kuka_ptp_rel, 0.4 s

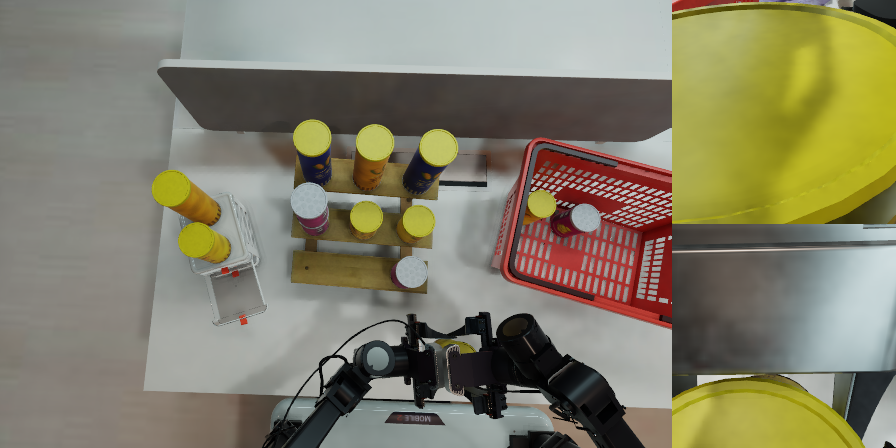R joints 41 93 107 -83 -24 -50, 218 -30 282, -5 52 -86, 100 7 -2, 87. L joints -41 76 42 18 43 13, 219 -34 234, 8 -98 -19, -100 -9 1, 67. Camera 315 193 1079, 19 1 -98, 4 -100 -1

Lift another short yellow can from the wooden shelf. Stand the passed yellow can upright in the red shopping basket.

R: PTP_REL {A1 0.00, A2 0.10, A3 0.28, A4 -0.26, A5 0.08, A6 -0.05}
R: GRIP(45.6)
L: GRIP(26.2)
